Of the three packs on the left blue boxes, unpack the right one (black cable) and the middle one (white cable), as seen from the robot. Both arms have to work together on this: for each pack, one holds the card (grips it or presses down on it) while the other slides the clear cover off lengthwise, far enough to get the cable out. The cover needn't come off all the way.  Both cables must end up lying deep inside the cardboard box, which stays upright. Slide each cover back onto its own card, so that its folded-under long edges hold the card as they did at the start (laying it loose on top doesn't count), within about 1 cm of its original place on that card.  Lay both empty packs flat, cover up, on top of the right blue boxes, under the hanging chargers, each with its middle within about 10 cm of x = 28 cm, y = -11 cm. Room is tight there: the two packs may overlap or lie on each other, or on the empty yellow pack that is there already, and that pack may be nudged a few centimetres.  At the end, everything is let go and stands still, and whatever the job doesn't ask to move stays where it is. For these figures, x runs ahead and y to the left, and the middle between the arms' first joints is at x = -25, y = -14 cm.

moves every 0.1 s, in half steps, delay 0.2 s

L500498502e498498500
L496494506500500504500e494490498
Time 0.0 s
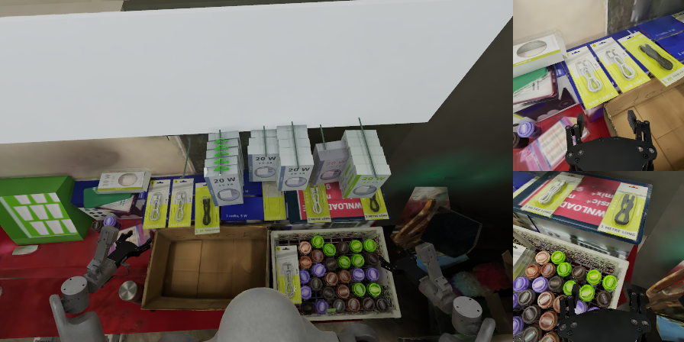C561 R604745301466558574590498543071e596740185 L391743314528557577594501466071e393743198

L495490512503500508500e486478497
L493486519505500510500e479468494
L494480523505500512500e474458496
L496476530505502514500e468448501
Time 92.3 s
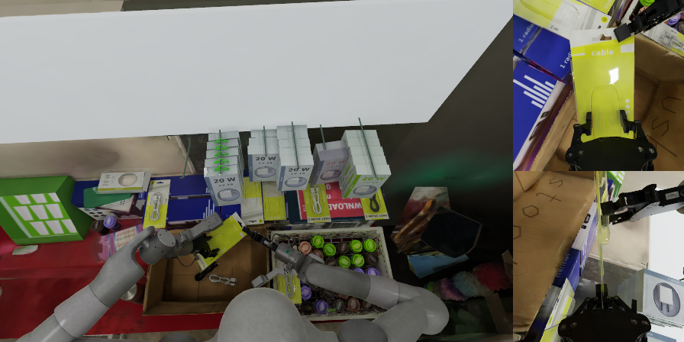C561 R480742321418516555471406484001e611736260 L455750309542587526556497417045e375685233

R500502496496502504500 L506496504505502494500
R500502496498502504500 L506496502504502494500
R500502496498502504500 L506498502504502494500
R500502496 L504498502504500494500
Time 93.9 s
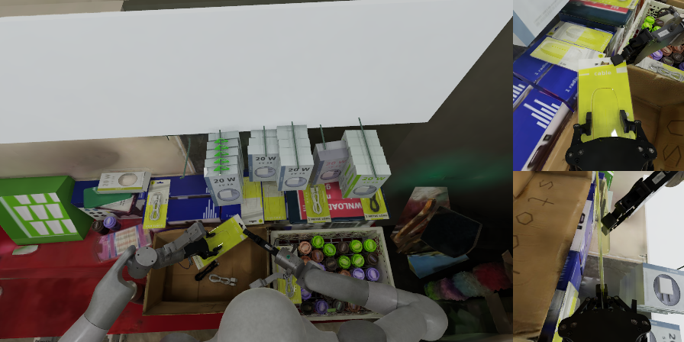C561 R480743319419510558480403489001e611739256 L458745311568560542552500414045e374707215

R502498502
hold
hold
hold
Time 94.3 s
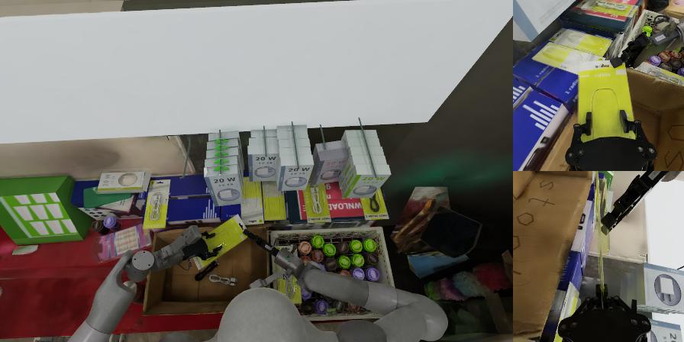C561 R480744319419510558480402490001e611740256 L458746310571556543552499415045e375713212

hold
R502498502500500502535
R502498502500500500535
R500502500498500498527
R498500500498500500509
R498496498
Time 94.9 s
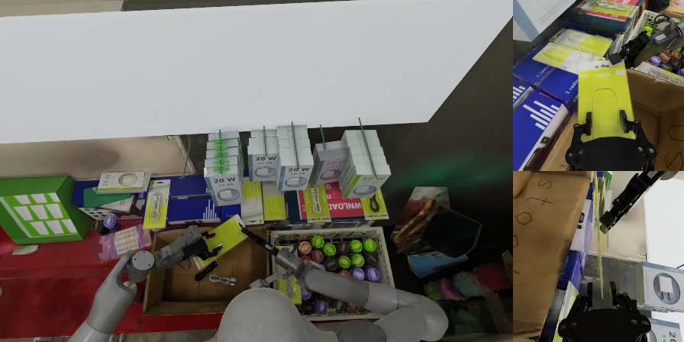C561 R481743319420509559481402489027e611739256 L458746310571556543552499415045e375713212

hold
hold
hold
R503500488496486498500 L503500492500512500500
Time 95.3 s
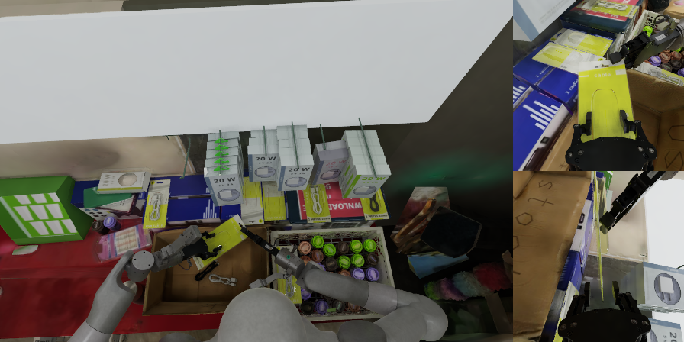C561 R481743319420510559481402490035e611739256 L458746310571556543552499415045e375713212

R508500475492472495500 L507500485500522500500
R513498491496482494500 L503500492500514500500
R513500493496484496500 L503500490500514500500
R510502479492474497500 L509498485500522500500
R511502491496482496500 L505500492500516502500
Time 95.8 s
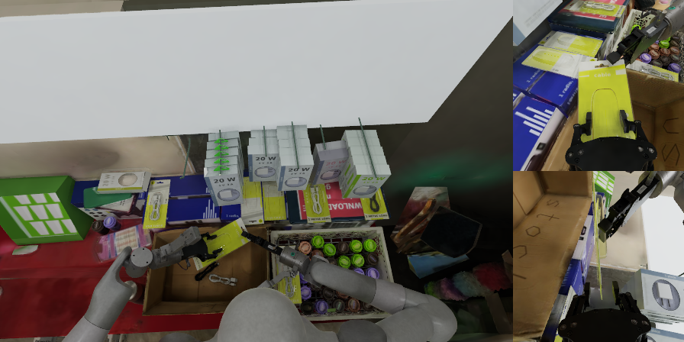C561 R481743315412514545481402492035e615734255 L459746308575555535543499410045e374710214

R514502495496482496500 L505502490500516502500
R510504479490474497500 L509500485502522500500
R511500493496484496500 L503502492500516502500
R511502493496482496500 L503502490498516502500
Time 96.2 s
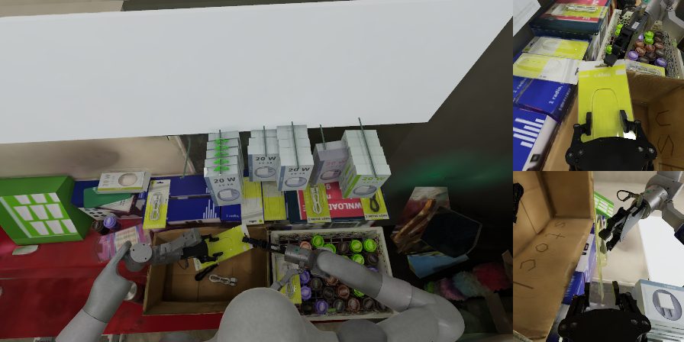C561 R482743310406518528480402495035e617730255 L460746306579555525530499405045e374704218

R511504481490474497500 L509502483500522500500
R509502493494484498500 L505504490500514500500
R507502493496484498500 L503504490500514500500
R509504483492478499500 L507502487500518500500
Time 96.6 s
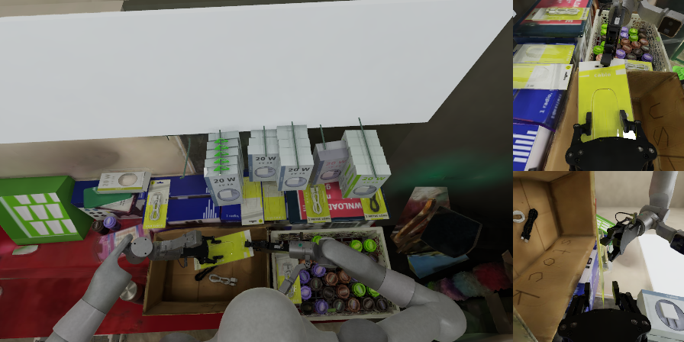C561 R484744306403520513479402497035e618727257 L461746303582556516519500402045e373698223

R509506487492480499500 L505506490498516502500
R507506487494482498500 L505506490498516502500
R505506488494482500500 L505504490500516500500
R505506490494482500500 L505504490500514500500
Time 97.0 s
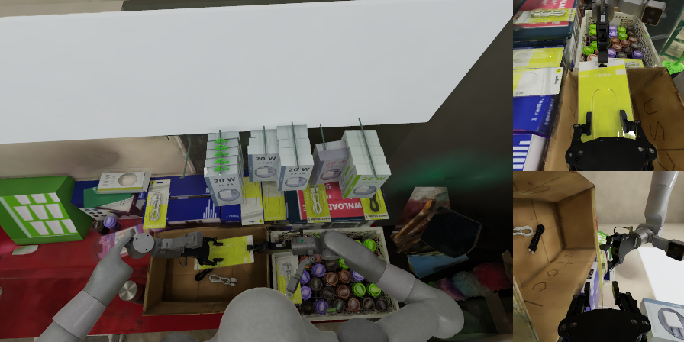C561 R486744303402521499479402499035e617727259 L462747301583556507509500400045e374693228

R505506492494486500500 L505504492500510500500
R505506492494488500500 L505502494500510500500
R505506490494488498500 L504502494500512500500
R503506492496488498500 L504502494500510500500
